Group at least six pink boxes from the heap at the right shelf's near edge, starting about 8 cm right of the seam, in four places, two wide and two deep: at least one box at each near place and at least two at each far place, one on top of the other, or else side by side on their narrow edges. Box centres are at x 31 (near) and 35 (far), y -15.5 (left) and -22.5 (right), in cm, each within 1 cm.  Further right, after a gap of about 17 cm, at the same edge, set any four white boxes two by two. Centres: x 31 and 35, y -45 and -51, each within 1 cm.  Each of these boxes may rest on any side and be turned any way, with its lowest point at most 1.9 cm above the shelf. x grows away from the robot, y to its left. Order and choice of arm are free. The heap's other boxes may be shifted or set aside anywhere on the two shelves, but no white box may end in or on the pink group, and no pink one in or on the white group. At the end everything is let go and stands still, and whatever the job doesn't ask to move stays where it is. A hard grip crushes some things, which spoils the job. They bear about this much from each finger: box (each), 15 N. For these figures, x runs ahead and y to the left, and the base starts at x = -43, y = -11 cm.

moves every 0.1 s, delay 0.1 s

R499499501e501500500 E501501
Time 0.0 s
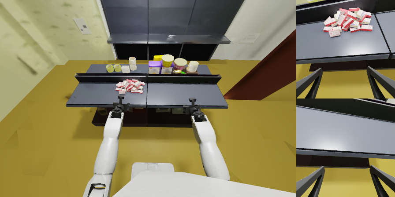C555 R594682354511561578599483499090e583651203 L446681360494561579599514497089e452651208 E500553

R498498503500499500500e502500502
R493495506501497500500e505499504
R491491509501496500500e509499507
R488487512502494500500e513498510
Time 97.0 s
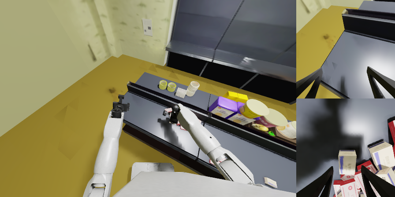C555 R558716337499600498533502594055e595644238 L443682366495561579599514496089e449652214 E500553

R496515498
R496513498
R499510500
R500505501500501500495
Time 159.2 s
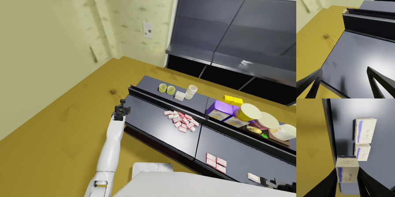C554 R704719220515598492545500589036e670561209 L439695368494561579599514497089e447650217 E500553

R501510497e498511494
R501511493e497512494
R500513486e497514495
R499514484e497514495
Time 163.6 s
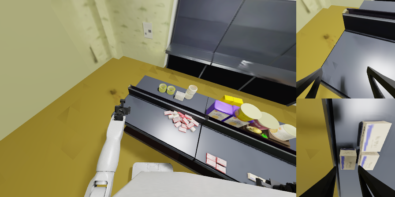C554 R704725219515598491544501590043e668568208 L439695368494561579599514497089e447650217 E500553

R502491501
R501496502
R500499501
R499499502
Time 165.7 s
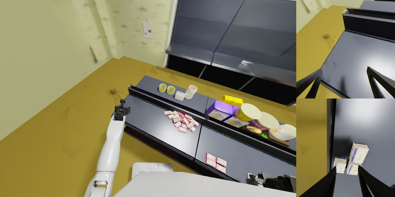C554 R692721229515599494526502597050e670562208 L439695368494561579599514497089e447650217 E500553

R473495523500488501530
R473496524499488501510
R472496524499489501500
R472497525500489501500
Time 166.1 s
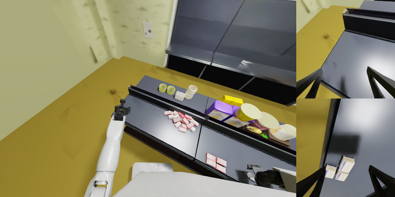C554 R682719238515599495509504600085e670562209 L439695368494561579599514497089e447650217 E500553

R471497524500489502500
R469499523499489502500
R469499524500488502500
R469498525500488502500
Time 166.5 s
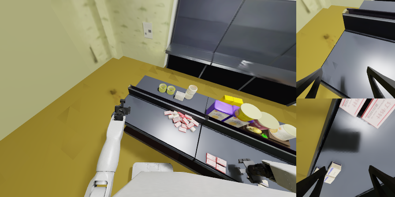C554 R672719247514599497493504600085e670563211 L439695368494561579599514497089e447650217 E500553

R470498524499489502500
R470498525500489502500
R469499526500488502500
R468499524500488502500
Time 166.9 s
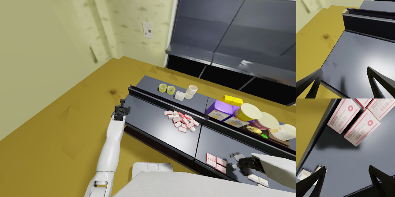C554 R661718257513599498476505597085e669566213 L439695368494561579599514497089e447650217 E500553

R468499524500489502500
R468499524499489502500
R469499525499488502500
R468499526500488502500
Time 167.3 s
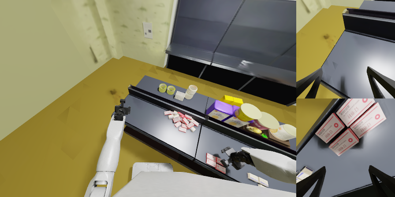C554 R650718266511599499461506592085e668571215 L439695368494561579599514497089e447650217 E500553

R468499525500488502500
R469499524500488502500
R469499525500488502500
R469498525500489502500
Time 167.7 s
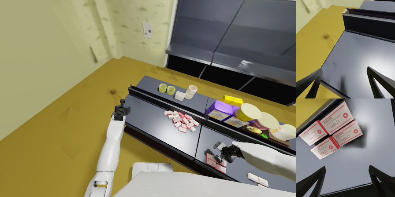C554 R639718275509600500445505584085e666576219 L439695368494561579599514497089e447650217 E500553

R468498525499489502500
R469499525499488501500
R469500526500488501500
R469500526500488502500
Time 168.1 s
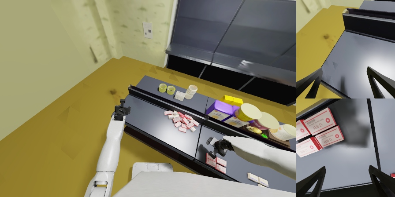C554 R628718285508600500432505573085e663582224 L439695368494561579599514497089e447650217 E500553

R470500524500488502500
R471500524500489501500
R471500524499489501500
R469500525499488502500
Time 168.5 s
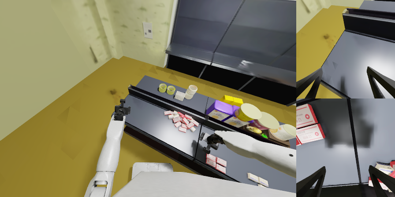C554 R617718294506600501421504561085e660588230 L439695368494561579599514497089e447650217 E500553

R469500525499488502500
R470500523499488501500
R470501523500489501500
R469501524500489501500
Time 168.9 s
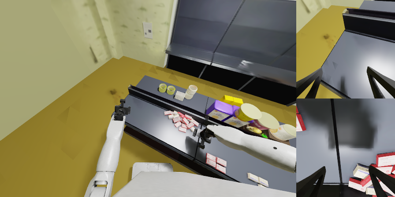C554 R606718304504600501412503547085e655594237 L439695368494561579599514497089e447650217 E500553

R470501523499492501500
R470501524499494501500
R469501525500495501500
R469502525500495501500
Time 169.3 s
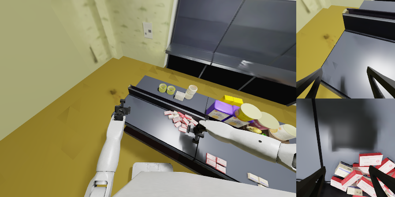C554 R595718313502600500407502538085e649600245 L439695368494561579599514497089e447650217 E500553

R470503523500495500500
R472503521500496500500
R481502513
R487506509500498500500
